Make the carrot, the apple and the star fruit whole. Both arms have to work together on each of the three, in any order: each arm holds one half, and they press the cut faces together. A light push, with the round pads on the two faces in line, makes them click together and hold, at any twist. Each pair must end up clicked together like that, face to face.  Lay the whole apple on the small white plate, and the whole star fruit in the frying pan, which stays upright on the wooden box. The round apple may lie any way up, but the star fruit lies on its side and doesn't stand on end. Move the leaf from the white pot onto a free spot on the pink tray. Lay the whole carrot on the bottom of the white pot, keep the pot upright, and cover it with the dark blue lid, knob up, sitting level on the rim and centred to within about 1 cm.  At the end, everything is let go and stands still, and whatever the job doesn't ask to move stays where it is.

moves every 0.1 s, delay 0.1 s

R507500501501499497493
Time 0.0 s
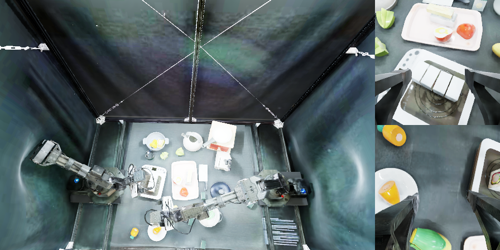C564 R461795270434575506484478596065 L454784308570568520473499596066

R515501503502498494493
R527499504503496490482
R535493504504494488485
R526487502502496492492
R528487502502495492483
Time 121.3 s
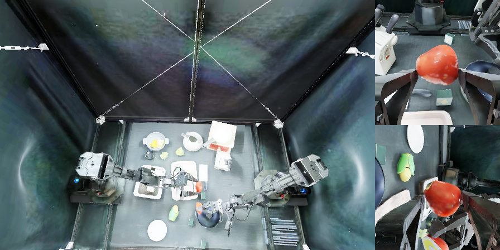C564 R517773271408534483466406492047 L516776298595532496502507600049

R527494526505507511500 L489493493498501486500
R527494528506507511500 L486496493498502486500
R525495526506507510500 L485500494498502488500
R523497524506506509500 L486504495498501490500
R516500516504504506500 L489507496499501494500
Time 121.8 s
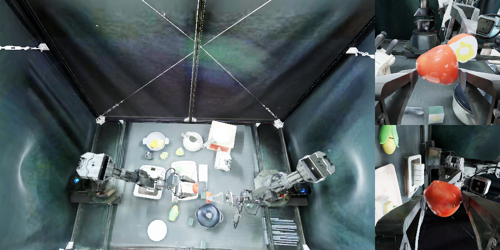C564 R527768283402518496483402488047 L512769295599508493506510599049

R504503511503502503500 L490510496500501496500
R494505508503501501500 L491511498500501497500
R490507508503501501500 L492512497499501497500
R489506507 L493511497499501498500
R490504505501501501500 L493512497500500499500
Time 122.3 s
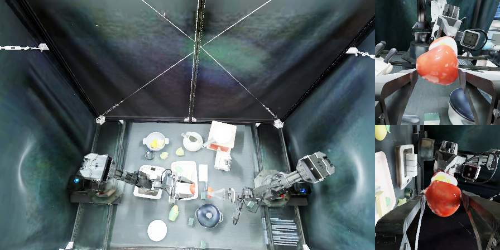C564 R526767287401513498487402485047 L509768294600498492508512599049

R491505503 L496512498500500500500
R491506502 L499513497500501500500
R491506502 L501513499
R491506502 L502512498501500500500
R493506501 L501510499
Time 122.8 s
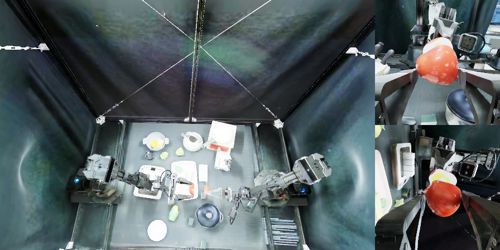C564 R522767288401512499488402484047 L509768293600495491509512599049

R496506501 L500510500
R498506500 L499510500
R499505501 L500510500
R499505500 L500510500
R499505501 L499507500
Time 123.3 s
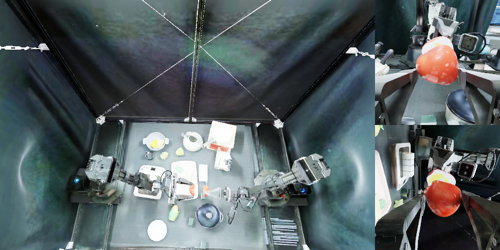C564 R521768288401512499488402484047 L510770293600495492509512599049

R499505501 L499505500
R500503501 L499504500
L499503500
hold
hold
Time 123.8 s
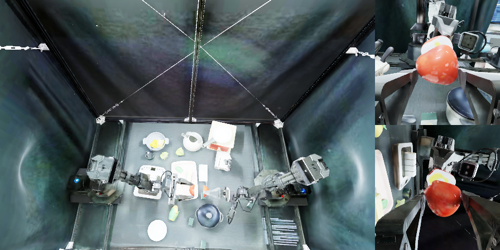C564 R521769288401513499488402484047 L509771293600496492509512599049

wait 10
R497501500501500499500 L503499501499500501500
R494501500 L505499499498500501500
R492501501503500499500 L508498499497500501500
R491501502504500499500 L510495498496500500500
R491501502504500498500 L511496498496501500500
R491501501504500498500 L511496498496501500500
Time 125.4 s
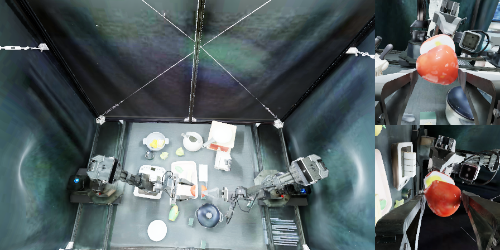C564 R518769289401514500486403482047 L512771293600498492508514599049

R494501500 L508496499497500500500
R497501500 L505496499
R498501501 L503497499
R499501501 L503496500
L503496499
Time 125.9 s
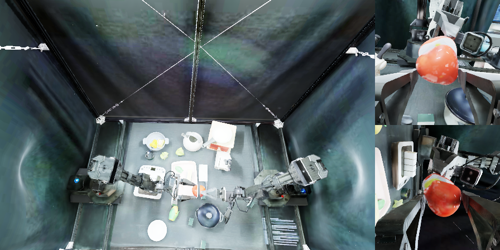C564 R517769289401515500485403480047 L513771293600498492508516598049

L503496499
L502497499
L501498499
hold
hold
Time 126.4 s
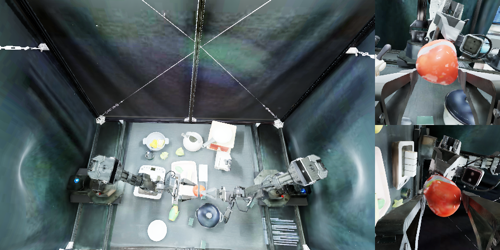C564 R517769289401516500485403479047 L514770292600498492508517598049

R499500500 L501499499
R498500501 L502499500
R497500500 L502499499
R497500500 L502500499
R497500500 L503500499
R498500501 L503500499
R498500501 L503500499
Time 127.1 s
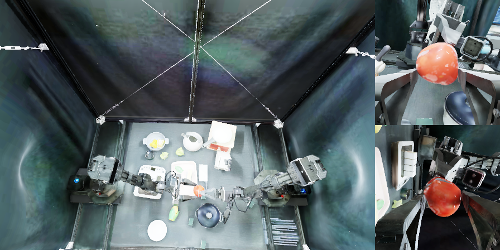C564 R516769289401515500485403479047 L515770292600497492508517598049

R497500501 L504501499
R495500501 L505501499
R495499502 L506498499
R495497502 L505497500
R495496502 L505496500
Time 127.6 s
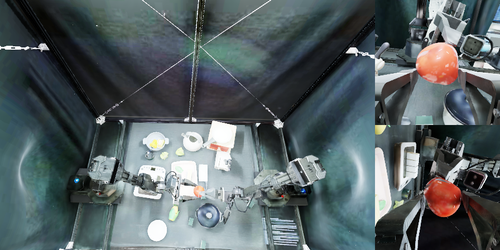C564 R516771288401517499484404478047 L515772292600499492508517598049

R495495503498501502500 L505495500
R495494503498501502500 L505494500
R495494504498502502500 L505494500
R495494505499502502500 L505494501
R495494504499502502500 L505494501
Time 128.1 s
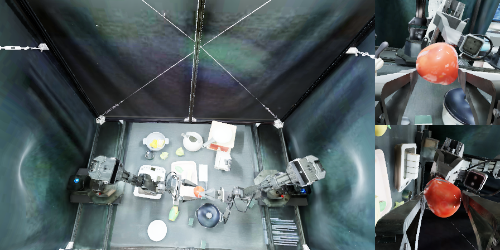C564 R516771288401517498484404478047 L515772292600499491509517598049

R495494503 L505494501
R495494504499502502500 L505494501
R495494504 L505494501
R496494504 L505494501
R496494504 L505494501
R496494504 L505494501
R498497502499501501500 L503497500500500499500
R500500500500500500500 L500499500500500500500
L500499500500500500515
L501498500500500500515
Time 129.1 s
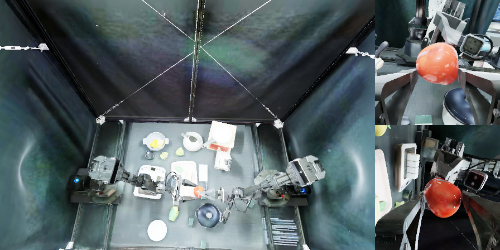C564 R516771288401517499484404478047 L515772292600500491509517598053

L500499501500500500510
L500498501
hold
L500498501
L500498501
L491500503
L482500505
L480506515505497504500
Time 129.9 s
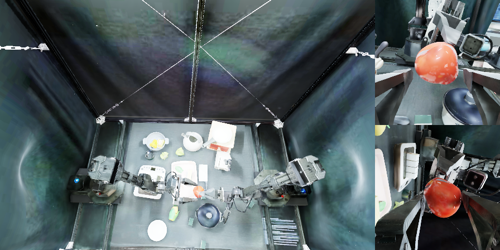C564 R515771288401517499484404478047 L513772292600499491509517598062

L482513526510494508500
L493517536515492511500
L501520540516491513500
R493502494499499498500 L503521542516491515500
R486504489497498497500 L504518542516492515500
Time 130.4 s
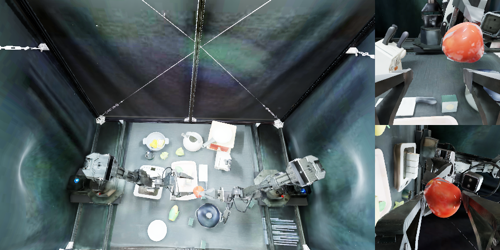C564 R515771288401517499483404479047 L510778304599516501499497600062

R476507483496496494500 L503515540514494515500
R471509477494495493500 L501514537513495514500
R473508479495495493500 L500510531510496511500
R472508478495495493500 L499509528509497510500
R470508476495495492500 L497508528509497510500
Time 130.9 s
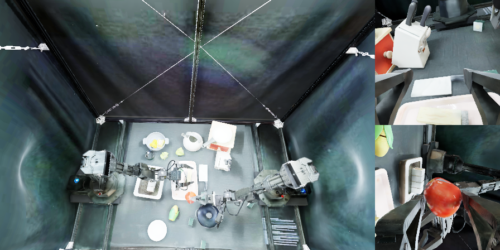C564 R504774280404526492475405483047 L510784317593534512496479598062

R468509474494495491500 L496509530510497511500
R479505482496497494500 L497505521506497507500
R479506481496496494500 L496504521506498508500
R475507477496495492500 L495504523507498510500
R470509473495495490500 L493507529508498512500
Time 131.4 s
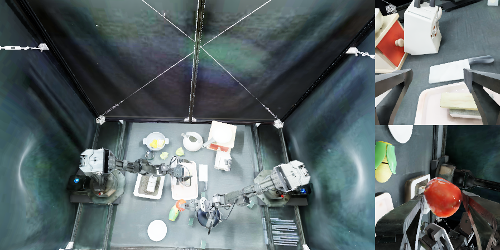C564 R493779271408537484465407487047 L509788326587546518498466594062

R480505481497496493500 L495504522505498507500
R480506480497496493500 L493503522504499507500
R476508476496496491500 L491504523506500510500
R472510472496495489500 L489505529507499512500
R482505479497497493500 L493502521505499508500
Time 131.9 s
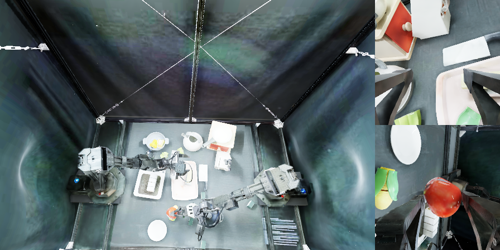C564 R482784263416549477453413489047 L505791335579557523504458590062

R482506480498497492500 L491502521504499508500
R477508476497497489500 L487503522505500511500
R474510474497496487500 L484504527505500513500
R475512474498497485500 L481503529504501514500
R475515475500497484500 L477503530504501516500
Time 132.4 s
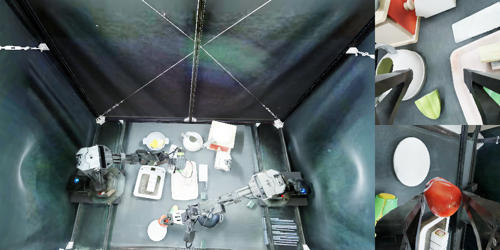C564 R472791254427562472438422489047 L499793344568569526515452587062

R481510480501497488500 L481501524503501513500
R484509483501498487500 L477501525504502515500
R485512484501500484500 L472500526505505517500
R490507488501500488500 L478499521503503513500
R493506491502500490500 L475497521501503513500
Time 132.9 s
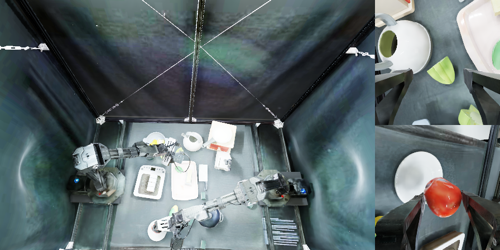C564 R465801249444578473422439486047 L489794354552581527530454583062

R495508492502501491500 L471496520500506515500
R496504493501501493500 L475496517499504512500
R498502494501501496500 L473495516498504512500
R499503494500500498500 L468494514497507514500
R499499494 L472494512497505511500
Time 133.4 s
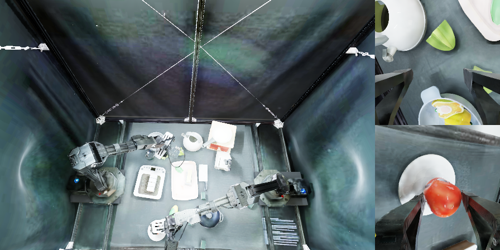C564 R463808248453585476415449485047 L477793360535591521549463579062

R500496494 L470492511496505511500
R501499496 L467490509495508512500
R501498496 L471491508495506510500
R501499496 L472490506494506509500
R502500496500500499500 L473490503494506509500
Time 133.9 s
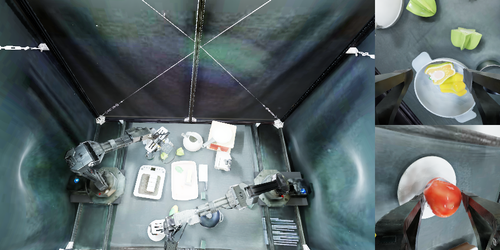C564 R462808247452584476416448485047 L464790363522597512562477575062

R502500496 L474490503494506508500
R503502498 L481493503496504505500
R503501498 L485497502496503504500
R503500498 L487501500496503503500
R503500498 L487502500496503503500
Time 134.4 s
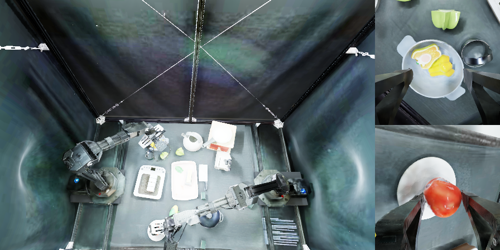C564 R462808247452584476416448485047 L456787363513599505569487571062

R503500498 L489503500496502503500
R503500498 L491503500497501502500
R502500498 L494505500
R502500498 L496508500
R502500498 L495511499498500501500
